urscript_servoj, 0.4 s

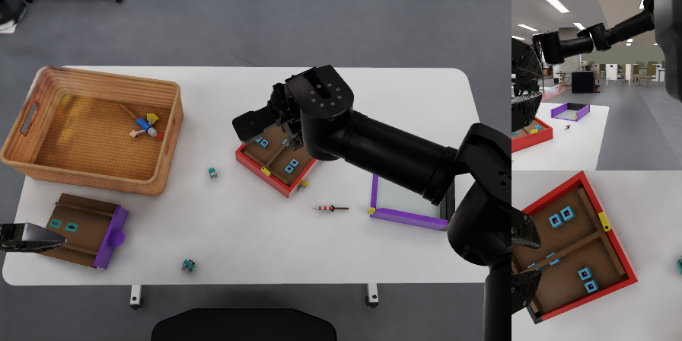R joints -77 -23 92 -79 14 32 70, 564 -93 95, 18 -3 -98, 88 45 15, 28. L joints -13 96 -37 -96 -74 -61 72, 267 297 289, 7 -99 -14, -3 14 -99, 18. Camera 146 -6 872, 39 -1 -92, 2 -100 2
servoj([-1.3368, -0.4095, 1.6059, -1.3782, 0.2512, 0.5566, 1.2141]) # right
rq_move(180) # right
servoj([-0.2244, 1.6799, -0.6457, -1.6731, -1.2897, -1.0583, 1.2526]) # left
rq_move(207) # left

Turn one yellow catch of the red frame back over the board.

servoj([-1.2373, -0.4559, 1.4163, -1.3379, 0.1586, 0.6581, 1.1600]) # right
rq_move(204) # left
